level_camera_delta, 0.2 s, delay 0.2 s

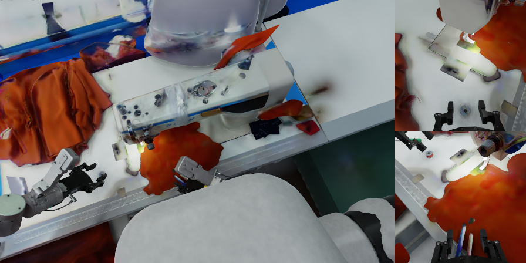R -55 810 152, -69 64 33, 43 1 90, 45. L -320 805 167, 46 72 53, 76 0 -65, 42. Camera 857, -1 94 35, 100 1 0

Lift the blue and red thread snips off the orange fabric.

R498505501501500500496 L500500500500500500501
